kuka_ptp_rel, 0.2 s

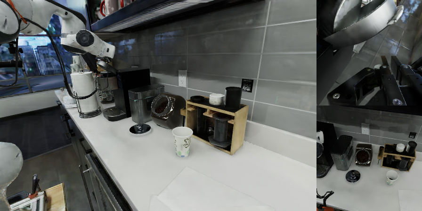R joints 63 10 -13 -95 100 172 -39, 543 585 433, 50 83 -23, -27 41 87, 12. Camera 228 -463 445, 51 79 -34, 83 -56 -6

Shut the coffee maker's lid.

PTP_REL {A1 -0.39, A2 -1.50, A3 -0.19, A4 -1.41, A5 -0.67, A6 -0.60, A7 0.47}
GRIP(53.7)
